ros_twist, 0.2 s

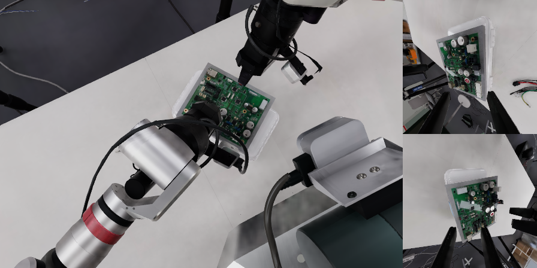R 343 -120 221, -24 42 -88, -34 81 48, 41. L 290 23 220, 26 -46 -85, -36 77 -53, 64. Camera 146 102 933, 17 -9 -98, -46 -89 0

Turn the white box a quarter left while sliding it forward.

right_twist: {linear: {x: -0.045, y: -0.003, z: 0.038}, angular: {x: -0.11, y: -0.05, z: -0.28}}
right_gripper: {position: 0.040}
left_twist: {linear: {x: 0.032, y: 0.015, z: 0.025}, angular: {x: 0.11, y: -0.11, z: -0.23}}
left_gripper: {position: 0.063}
